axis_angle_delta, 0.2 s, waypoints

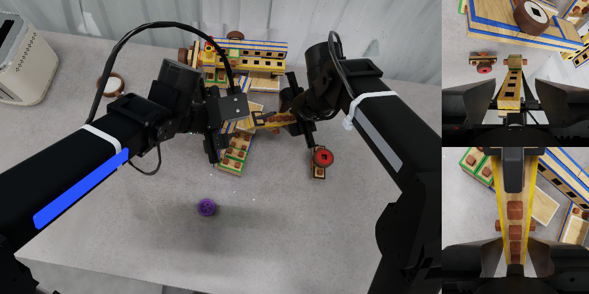R 462 -127 147, 17 27 -95, 91 32 26, 31. L 410 2 213, 35 -61 -71, 94 26 23, 52. Camera 134 1 757, 37 3 -93, 8 -100 0

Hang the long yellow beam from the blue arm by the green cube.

right position: -0.7 1.9 -1.7; rotation: 0.53 0.31 -0.79 6.2; gripper: 0.0
left position: 0.4 -2.0 -0.7; rotation: -0.48 -0.29 -0.83 2.1; gripper: 5.1
